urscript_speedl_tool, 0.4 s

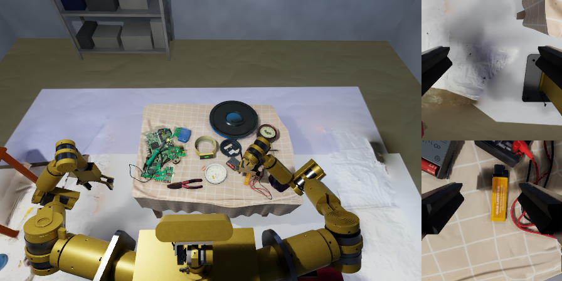R 224 1188 610, 11 95 31, 96 -2 -29, 64. L -510 1111 478, 0 100 0, 100 0 2, 91. Camera 1248, 2 82 57, 100 -2 0

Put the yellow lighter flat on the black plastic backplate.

speedl(in_tool([0.001, 0.032, 0.004, -0.02, 0.04, 0.19]), a=5) # right
rq_move(77) # right
speedl(in_tool([0.000, 0.000, 0.000, 0.00, 0.00, 0.00]), a=5) # left
rq_move(0) # left
